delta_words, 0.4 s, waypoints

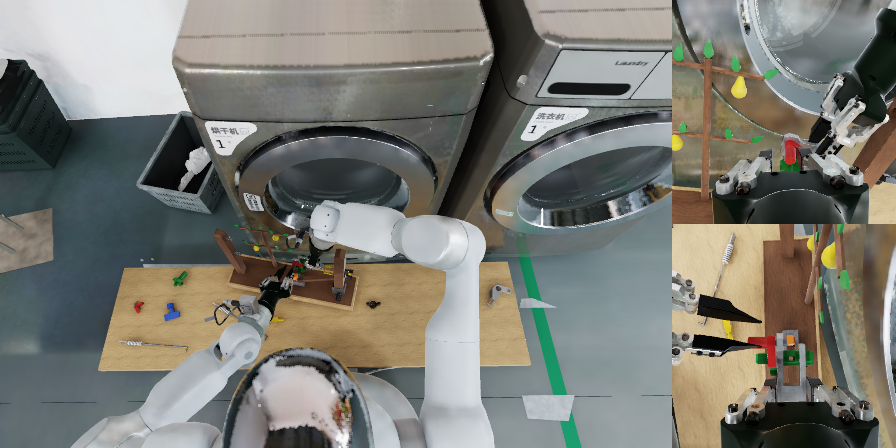R -106 1146 472, -25 97 2, 21 4 98, 30. L -163 1111 444, 30 45 84, 95 -25 -20, 25. Camera 1491, -2 88 47, 100 2 0

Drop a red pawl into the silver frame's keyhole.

R away 1 close 30 L left 4 up 9 near 18 tipaway 0 open 1
